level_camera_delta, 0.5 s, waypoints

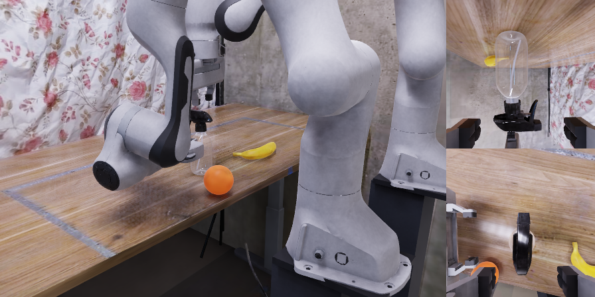R -55 220 1121, 1 100 0, 44 0 90, 59. L -119 314 1040, 42 0 91, -91 0 42, 78. Camera 436, 0 31 95, 100 0 0

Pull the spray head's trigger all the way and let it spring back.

R494554499500504501491 L502500504500500500500
